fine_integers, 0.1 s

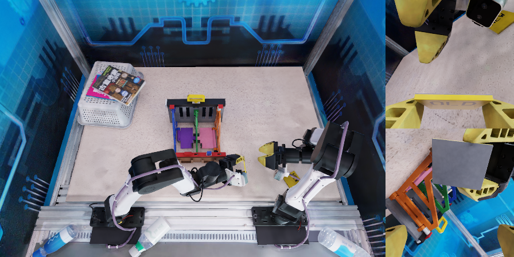R 214 -248 113, 17 95 -27, -73 30 62, 79. L 181 -177 75, 39 -89 -22, -75 -17 -64, 51. Camera -151 12 970, 49 1 -87, 0 -100 -1
21385,-24840,11284,-7269,19787,13868,7929,18071,-17697,7474,13393,-18187,17634,5092

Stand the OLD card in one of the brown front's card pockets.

20208,-24518,11796,-7407,20048,14526,8016,17802,-15377,9663,17784,-15102,16591,4006
